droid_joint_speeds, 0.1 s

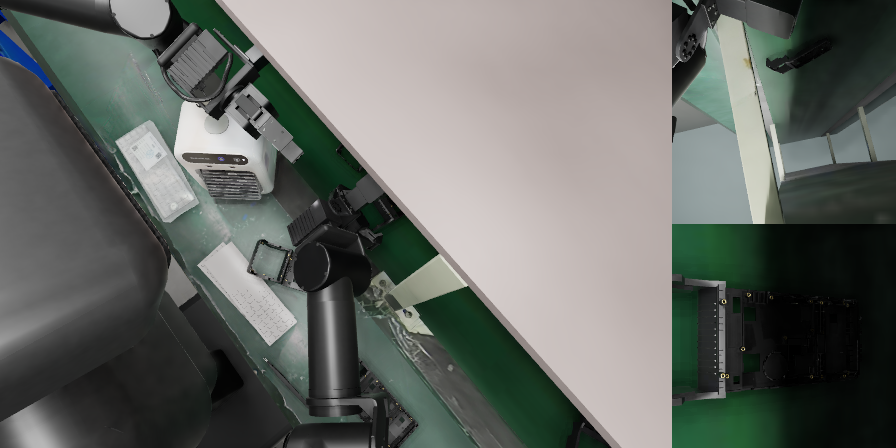R joints -14 -10 56 -87 -66 21 -68, 394 20 30, 57 -5 -82, -11 -99 -1, 107. L joints -20 76 -48 -121 123 34 -21, 304 101 308, 13 -98 -17, -20 -19 96, 106. Camera 191 -128 841, 17 21 -96, 78 -63 0

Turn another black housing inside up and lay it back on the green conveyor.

[0.02, -0.07, -0.01, -0.22, -0.09, 0.07, -0.18, 0.00, 0.00, 0.00, 0.00, 0.00, 0.00, 0.00, 0.00, 0.00]
